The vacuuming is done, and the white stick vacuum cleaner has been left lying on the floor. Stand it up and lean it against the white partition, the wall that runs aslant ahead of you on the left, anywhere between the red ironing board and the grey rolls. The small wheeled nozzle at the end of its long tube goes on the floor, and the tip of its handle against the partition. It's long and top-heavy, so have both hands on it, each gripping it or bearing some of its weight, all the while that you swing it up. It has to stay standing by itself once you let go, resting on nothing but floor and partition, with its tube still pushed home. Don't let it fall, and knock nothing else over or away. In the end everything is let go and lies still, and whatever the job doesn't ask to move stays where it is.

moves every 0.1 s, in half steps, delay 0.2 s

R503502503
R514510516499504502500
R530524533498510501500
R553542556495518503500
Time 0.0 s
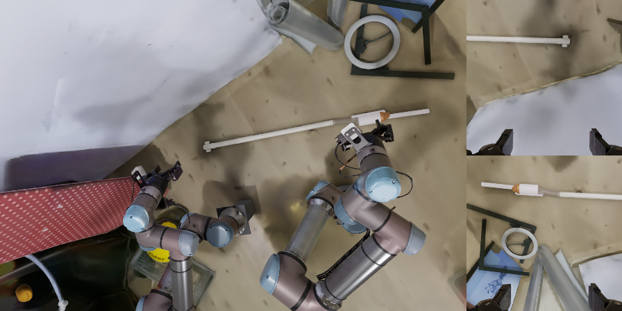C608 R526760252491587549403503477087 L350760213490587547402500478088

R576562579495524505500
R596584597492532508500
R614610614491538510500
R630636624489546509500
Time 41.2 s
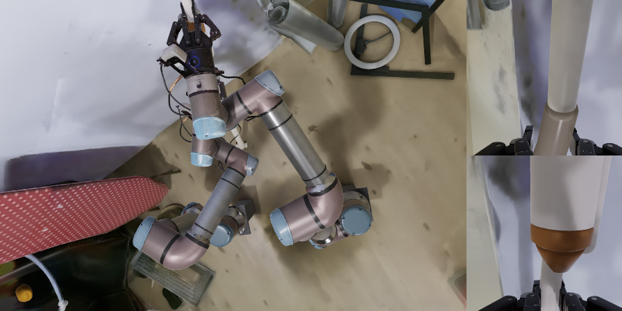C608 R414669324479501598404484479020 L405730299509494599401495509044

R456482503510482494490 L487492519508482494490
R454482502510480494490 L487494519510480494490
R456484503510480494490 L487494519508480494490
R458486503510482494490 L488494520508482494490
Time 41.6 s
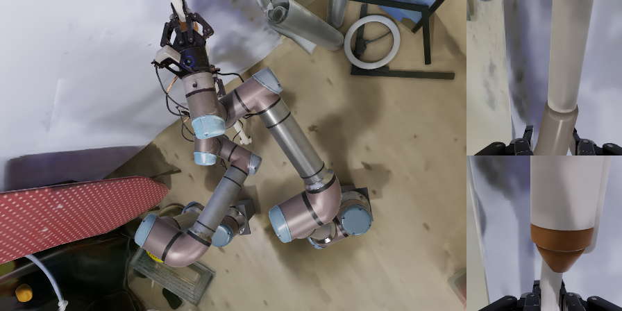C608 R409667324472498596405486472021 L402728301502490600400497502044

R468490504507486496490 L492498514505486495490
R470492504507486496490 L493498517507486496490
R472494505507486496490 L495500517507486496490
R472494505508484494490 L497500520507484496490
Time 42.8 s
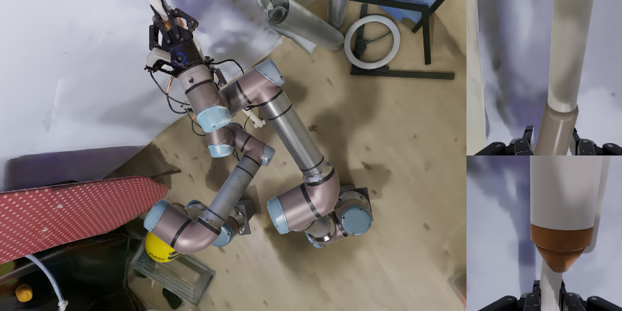C608 R399662323454491589411495454021 L399726306483481597402503483044

R488500505505490497490 L505502514505492497490
R490500506505490497490 L504502516503490497490
R490502506505490497490 L505502514503490497490
R490502506503492497490 L505502514502492499490
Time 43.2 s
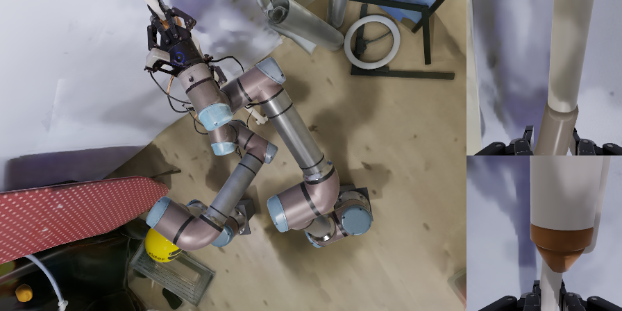C608 R397661323451490587413497451020 L399726307479479596402504480044

R492502506503492497490 L505504514502492499490
R492502506503494497490 L505504514502492499490
R492504506503494497490 L505504512502494499490
R492504506503494497490 L505504512502494499490
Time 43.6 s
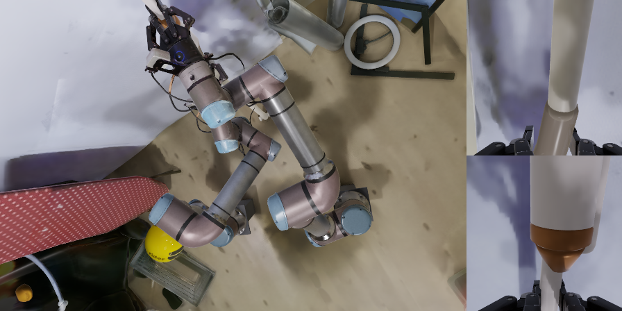C608 R396660323448489585415498448020 L399725308476478594403506476044

R492504506503494497490 L503504511502494499490
R492504506502494499490 L505504512502494499490
R492502506502494499490 L505504512502494499490
R492502506502494499490 L505504512502492499490
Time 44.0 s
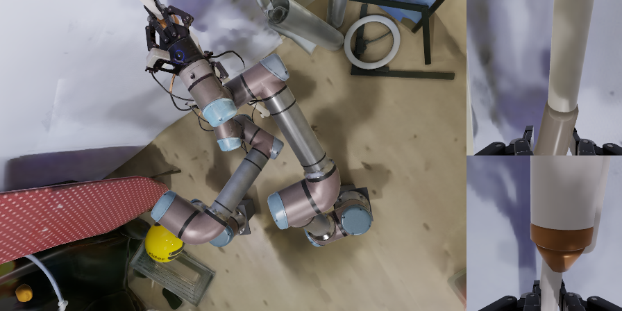C608 R396660323446488583416500445021 L399725309473477593404507474044

R492502506504492499490 L505504512502492499490
R492504506502494499490 L505504512502494499490
R494504507 L506504510
R496506507 L504504507
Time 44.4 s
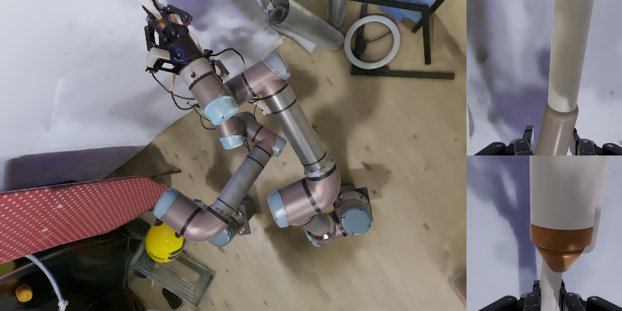C608 R395660323443488581418501443020 L399725310470476592405508471044

R498506506 L505506505
R498506506 L505506505
R500506506 L505506504
R500506506 L505506504
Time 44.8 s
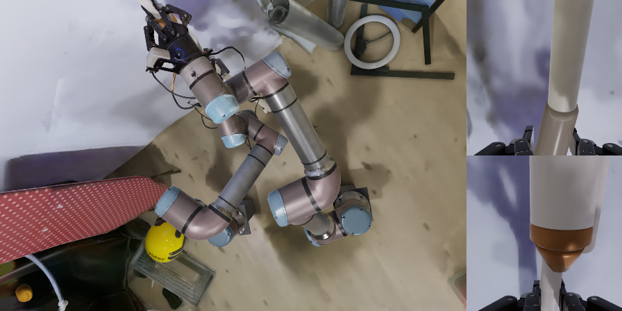C608 R394660323443487581418501442020 L399725310469475592405508470044

R499504504 L503504503
R499502502
hold
hold
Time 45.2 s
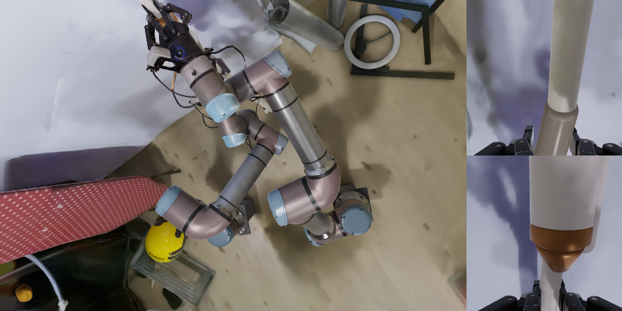C608 R394660323443488581418501442020 L400725311469476592405508470044

hold
hold
hold
hold
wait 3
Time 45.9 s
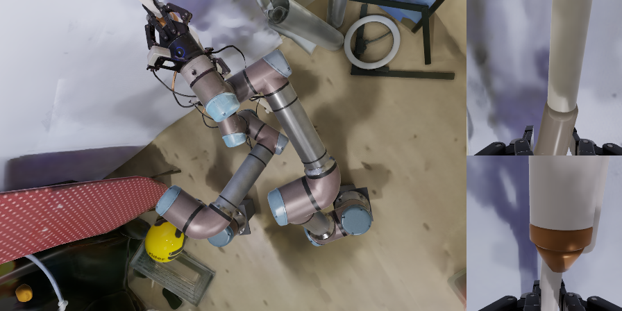C608 R394661324443488581418501442020 L400726311469476592405508470043

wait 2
R499504502 L498504499
R498508506 L498508501
R496512507 L497512503
R495516509 L496516505
R495520511 L496518507
R497522512 L498520508
R497518512 L498518508
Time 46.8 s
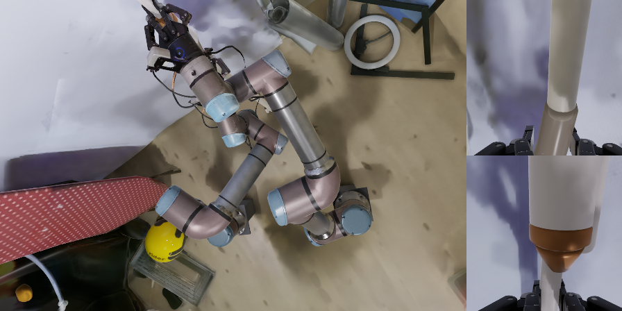C608 R394661324442487581419501442020 L399726311469475592405508470043

R497516512 L498516508
R494514513 L496512507498500499490
R494512513499500498490 L496510507
R494510513 L496508507
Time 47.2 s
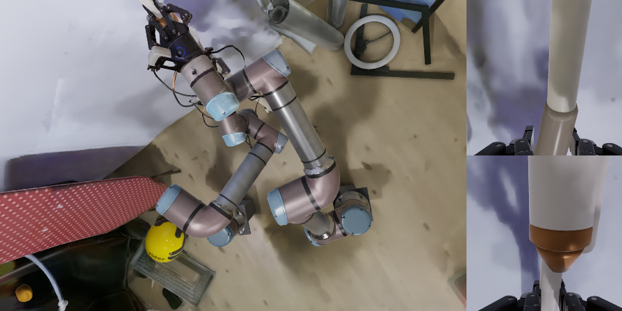C608 R393663324442487581419501442020 L399728312469475592405508470043

R494510513 L496508507
R495508511 L496508507
R495508511 L498508508
R497508512 L498508508499500498490
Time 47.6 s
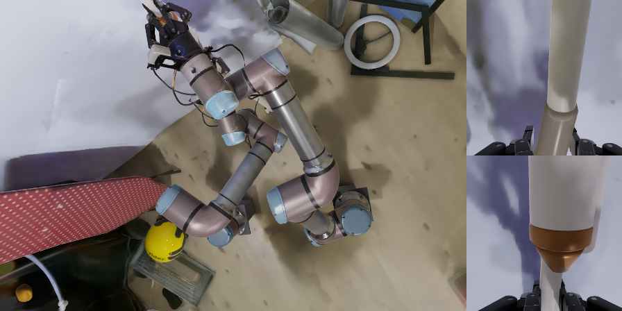C608 R393663325442488581419501442020 L398728312469476592405508470043

R497508512 L498506508
R497506512 L498506508
R497506512 L498506508
R497508512 L496506507
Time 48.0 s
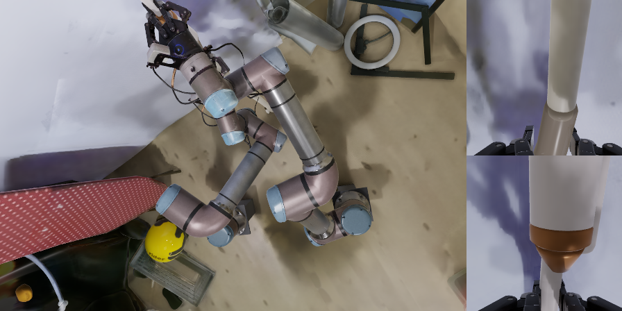C608 R392664326442488581419502442020 L398728313469477592405508470043

R497508512 L496506507
R497506510 L496506507
R497506510 L496504505
R500506508 L498504506
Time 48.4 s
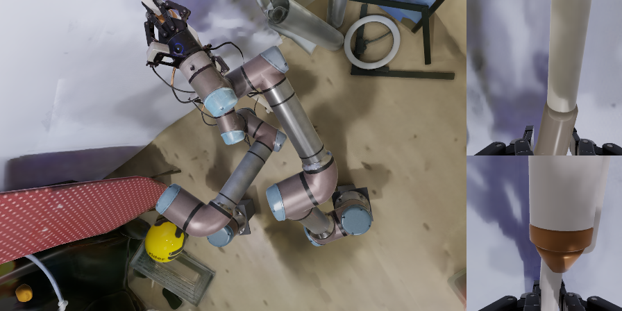C608 R392664327442488581419502442020 L398729313469477592405509470043

R500504506 L499504504
R500504506 L499504504
R500504506 L499504502
R501504504
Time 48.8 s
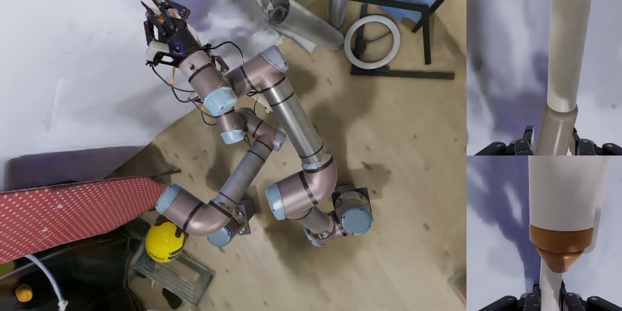C608 R391664327442488581419502442020 L398729314469477592405509470043

R501504504
R501504504
R500500500 L500500500
hold
R505498491
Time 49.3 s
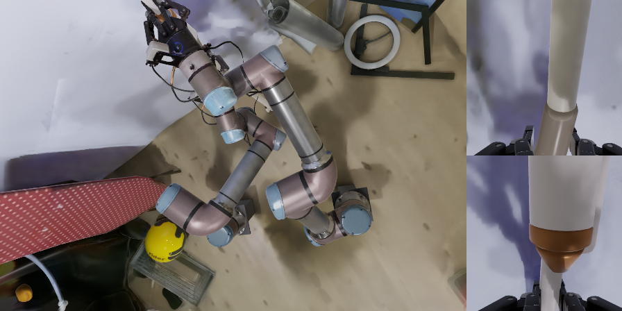C608 R391664327442488581419502442020 L398729314469477592405509470043

R507498489
R511494482
R511494484
R508494486
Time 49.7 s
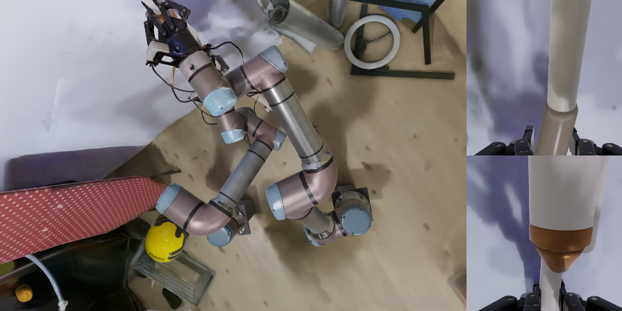C608 R392664327442488581418502442020 L398729314469477592405509470043

R505496489
R503496490 L496500501
R502496492 L496500501
R502496492502498501540 L496500501500500500540
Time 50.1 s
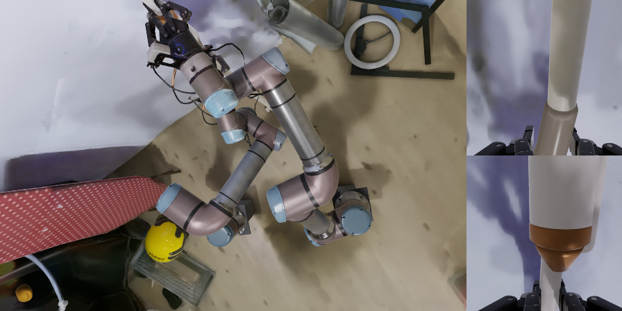C608 R393664326442489581418502442020 L398729314469477592405509470043

R500496492502498501540 L496500501500500500540
R500496492502498501540 L494500500500500500540
R502496494502500501540 L496500501500500500540
R502498494500500500540 L499500502500500500537
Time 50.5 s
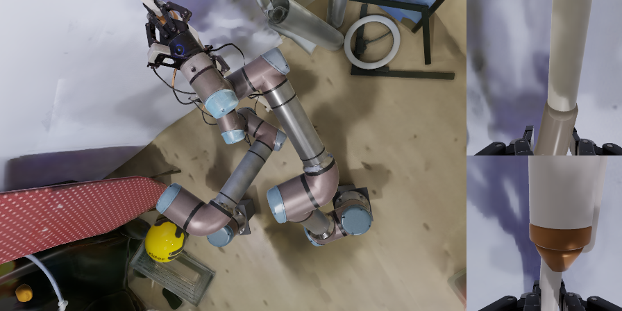C608 R393664326442488581419502442026 L398729314469477592405509470051

R501500496500500500540 L502500501500500500522
R501498496500500500529 L502500501499500502507
R499498498500500500528 L502502501499500502505
R499498498500500500523
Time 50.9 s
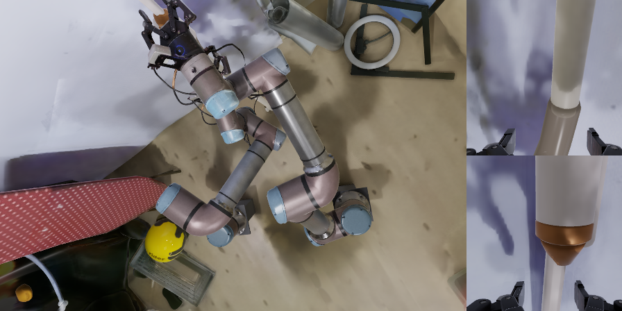C608 R393664325442488581419502442064 L397729314469477592405509470088

R498500499500500500510
hold
hold
hold
